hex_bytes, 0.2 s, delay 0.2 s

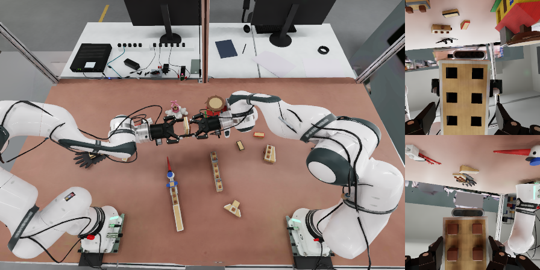R -85 802 428, -97 17 -17, 19 12 -97, 64. L -91 774 425, 97 9 21, -20 -11 97, 83. Camera 1046, -1 90 44, 100 1 0

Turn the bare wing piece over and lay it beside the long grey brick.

8A399E8297FAA415B5BAC7FF809742800800800104
